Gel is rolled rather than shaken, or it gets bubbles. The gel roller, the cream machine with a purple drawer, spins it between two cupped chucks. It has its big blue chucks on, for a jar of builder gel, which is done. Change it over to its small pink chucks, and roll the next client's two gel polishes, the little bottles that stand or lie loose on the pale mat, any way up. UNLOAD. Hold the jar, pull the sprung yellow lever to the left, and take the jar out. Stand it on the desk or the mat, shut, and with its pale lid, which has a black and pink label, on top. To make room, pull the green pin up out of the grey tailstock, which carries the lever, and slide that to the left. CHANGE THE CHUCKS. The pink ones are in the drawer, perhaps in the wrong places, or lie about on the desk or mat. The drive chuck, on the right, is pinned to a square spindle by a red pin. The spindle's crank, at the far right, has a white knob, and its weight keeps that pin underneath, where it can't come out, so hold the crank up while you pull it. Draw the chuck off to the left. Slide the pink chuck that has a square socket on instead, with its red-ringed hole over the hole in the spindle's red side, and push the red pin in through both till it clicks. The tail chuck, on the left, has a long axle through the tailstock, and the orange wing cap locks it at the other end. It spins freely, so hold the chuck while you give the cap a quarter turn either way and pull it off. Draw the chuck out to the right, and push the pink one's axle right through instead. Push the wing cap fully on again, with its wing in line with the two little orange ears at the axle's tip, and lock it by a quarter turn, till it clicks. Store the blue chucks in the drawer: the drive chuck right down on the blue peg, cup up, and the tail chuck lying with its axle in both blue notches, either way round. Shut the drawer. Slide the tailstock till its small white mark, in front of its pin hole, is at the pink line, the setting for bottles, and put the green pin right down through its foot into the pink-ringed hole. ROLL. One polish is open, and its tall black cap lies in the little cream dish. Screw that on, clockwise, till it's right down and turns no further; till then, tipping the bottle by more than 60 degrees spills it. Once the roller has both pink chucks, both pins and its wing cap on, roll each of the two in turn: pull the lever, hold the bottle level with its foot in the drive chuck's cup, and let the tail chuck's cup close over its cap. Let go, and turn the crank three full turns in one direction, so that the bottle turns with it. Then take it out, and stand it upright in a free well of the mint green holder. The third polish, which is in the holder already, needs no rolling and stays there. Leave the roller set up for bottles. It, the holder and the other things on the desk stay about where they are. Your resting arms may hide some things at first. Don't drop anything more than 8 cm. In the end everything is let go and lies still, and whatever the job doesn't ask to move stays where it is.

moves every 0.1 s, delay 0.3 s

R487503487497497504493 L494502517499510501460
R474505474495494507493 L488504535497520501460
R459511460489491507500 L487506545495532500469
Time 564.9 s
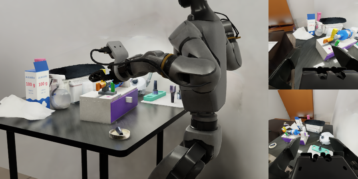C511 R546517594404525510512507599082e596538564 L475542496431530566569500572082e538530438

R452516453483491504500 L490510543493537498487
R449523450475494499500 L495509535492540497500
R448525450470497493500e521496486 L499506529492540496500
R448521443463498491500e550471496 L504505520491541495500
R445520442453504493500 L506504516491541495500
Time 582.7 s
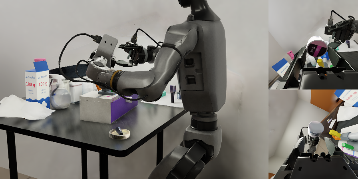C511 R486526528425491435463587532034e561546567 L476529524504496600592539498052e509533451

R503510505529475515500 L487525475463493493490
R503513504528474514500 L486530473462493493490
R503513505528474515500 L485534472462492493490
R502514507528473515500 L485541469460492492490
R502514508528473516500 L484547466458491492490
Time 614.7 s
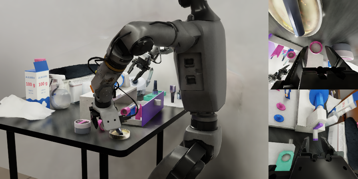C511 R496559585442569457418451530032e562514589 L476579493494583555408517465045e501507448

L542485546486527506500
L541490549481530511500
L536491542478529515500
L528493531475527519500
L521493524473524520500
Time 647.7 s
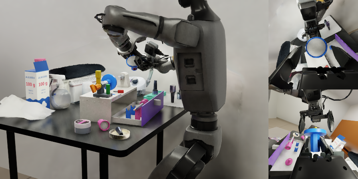C511 R499539555450496414421461548024e563531583 L502537555529554579564550442079e488497475

L498503499
L499503499
L499503499
L499503499
L499503499
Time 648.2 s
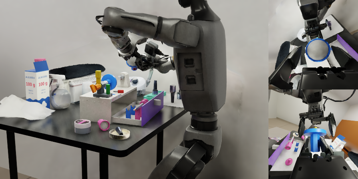C511 R499539555450496414421461548024e563531583 L502538557529554579565550442079e487498477

L499502499
hold
hold
L500500500500499500460
L500500500500499500460
L501500500500500500460
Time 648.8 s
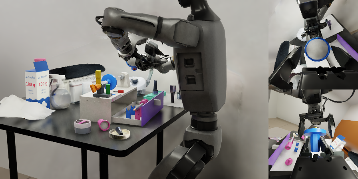C511 R499539555450496414421461548024e563531583 L502538557528555579565549442079e487498477

L501500500500500500460
L500499500500500500460
L500499500500500500460
hold
hold
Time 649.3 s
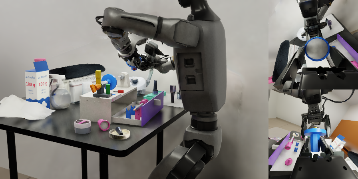C511 R499539555449496414421461548024e563531583 L501538557528555579565550443060e487498477

hold
hold
R500500500500499500520
R500500500500499500520
R500500500500500500515
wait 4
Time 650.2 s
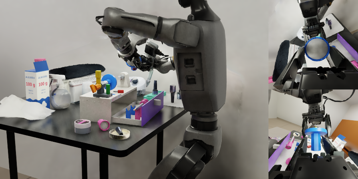C511 R499539556450496414421461548042e563532583 L501538557527555579565550443060e487498477

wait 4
R496509507
R492518513
R493519530503508500500
R497516545506517500500
R508500557510527499500 L507517500489500501490
R515487564512534498500 L515534500479499502490
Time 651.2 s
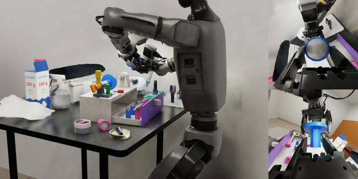C511 R497544558449497414421461548042e563531582 L501538557527555579565550443060e487497479

R524478561511534493500 L519551499467497503490
R524476555506532491500 L519558497460495504490
R523486533497516482500 L517557497457493504490
R520494511488500475500 L513553495456491504490
R513501495485491478500 L503540496470492503490e518517542
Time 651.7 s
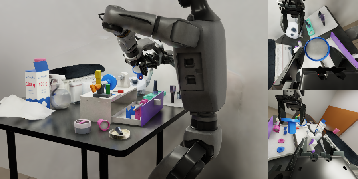C511 R506541587416517449447456572042e574522586 L511552558528578556562530428060e489497491

R510505491488489482500 L495527497484493502490e509518519
R506506494493494490500 L489514498495495502490
R504505500497499495500e500505499 L494505500
R503502503e502505499 L495502499
R501499504 L495502499
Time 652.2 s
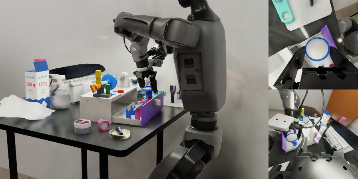C511 R511540586428532438431482570042e579512588 L516568557524594523566501425060e495500510

R501498504 L496502499
R501500504 L496502499
R501500503 L497502499
R501500502 L497502499
L498501500
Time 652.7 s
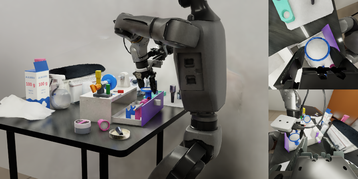C511 R511540586428532438431484571042e579513588 L516568557523595522567501425060e495501511

hold
hold
hold
hold
hold
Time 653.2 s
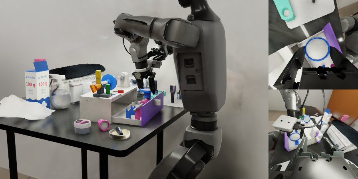C511 R512540587428532439432484571042e580513588 L515568557522595522567502426060e495501511

hold
L500502500
L500504501
L500503501
hold
L501503501
L501506500
L500506500
L500506501
L500507501
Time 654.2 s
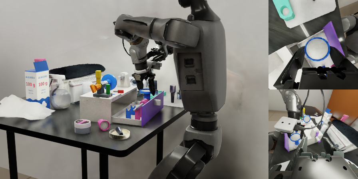C511 R512540587428532439432484571042e580513588 L515570557523595522567501426060e495502511

L501506501
L500506500
L500507500
L501506500
L501503500
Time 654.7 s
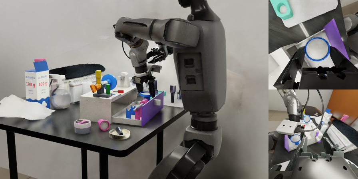C511 R512540587428532439432484571042e580513588 L515573557523595522567501426060e495504511

hold
hold
hold
L501501500500500499514
L501501500500500499512
L501501500500500500509
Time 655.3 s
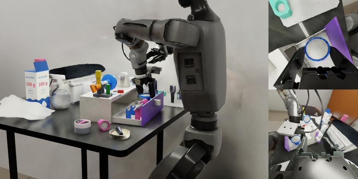C511 R512540587428532439432484571042e580513588 L515574557523595522567501426060e495505512

hold
hold
hold
L498487498
L496475497
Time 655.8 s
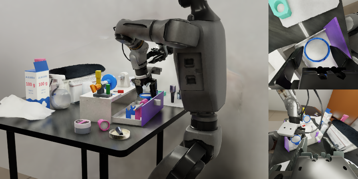C511 R512540587428532439432484571042e580513588 L515574557523595522567501426070e495505511

R491498483500502499500 L493467492510503502476
R483496466501503498500 L491467487519507504475
R475494445502504496500 L487473478530510507487
R470495435503505494500 L485479474538512510500
R468497429504504492500 L478484462540509512500
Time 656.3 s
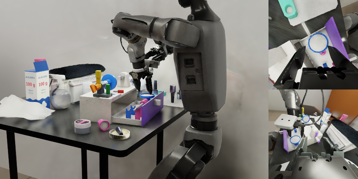C511 R509539583426534441434483573042e579512588 L509565554519593531567511427047e492500501

R468499429506504491500 L475485455539507513500
R470505432509503488500 L472485451535504515500e526516411
R472509434512502484500e427524503 L472487448531502515500e535513429
R473516440520500480500e403511488 L469488448526500515500
R473521446528498476500 L464487449523498516500
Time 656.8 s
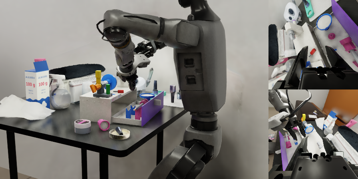C511 R493534552426542448437482575042e569508587 L493558536502564577558562447046e491501466

R477526469535495476500 L463491446518495514500
R483532489538493475500 L460494443516492513500
R488530510540492479500 L467496453512493510500
R489526519540489482500 L475498463508494508500
R493521525532491488500 L488499479504497504500
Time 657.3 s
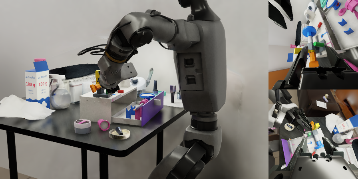C511 R482538527449578464422475558042e533505576 L475553512483533593540589476046e501503449

R494516524525493492500 L495501489
R496508516514496496500 L500502496
R496502508508498500500 L501503497
R496499505503500502500 L501503498
R496497502502499502500 L501503497
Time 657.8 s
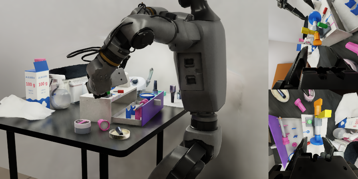C511 R480547532469595496410472533042e524493563 L469552503476524594533593484046e502504448

R497497502 L501503498
R497498502 L501502499
R497498501 L500501499
R498498500
R498498500
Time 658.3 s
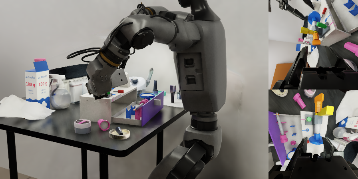C511 R480547533469595497410472533042e524492562 L469552503477525594534593484046e502505448

hold
hold
hold
hold
hold
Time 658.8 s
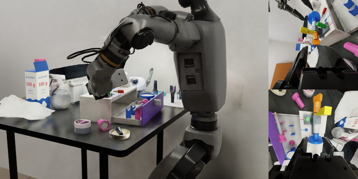C511 R479547533468595498410470532042e524492562 L469552503476525594534593484046e501505448

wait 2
R498505501 L498502506500499499500
R496509502 L497503512
R494515502500501501500 L495506518501499498500
R494518504 L494506522501499498500
R493519504 L493505518
R491518505 L494503513501498500500
R493515504500501501500 L496500508
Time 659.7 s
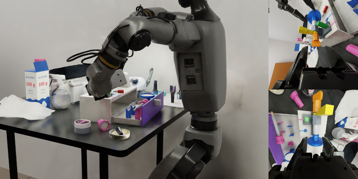C511 R478551534467595498410470532042e523495561 L468554508476524594537592486046e499506450

R495512503 L497499504
R497507502 L499498501
R499504502 L500498501
R500502502 L499498501
R501502501 L499498501
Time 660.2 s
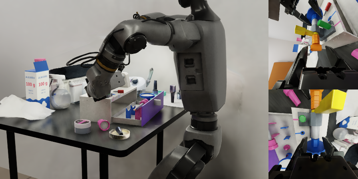C511 R475556535466594498411469533042e522498561 L466556511475524594538591487046e497508452

R501502501 L499498501
R501502501
R501502501
hold
R501501501500500500460 L500500500500500500460
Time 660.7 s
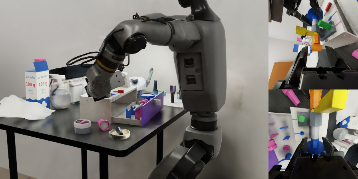C511 R475557535466594498411469533042e522499561 L466555512475524594538592487046e497508452

R501500500500500500460 L500500500500500500460
R501500500500500500474 L500500500500500500468
R500500500500501500479 L500500500500500500473
R500500500500500500479 L500500500500500500473
R500500500500500500479 L500500500500500500473
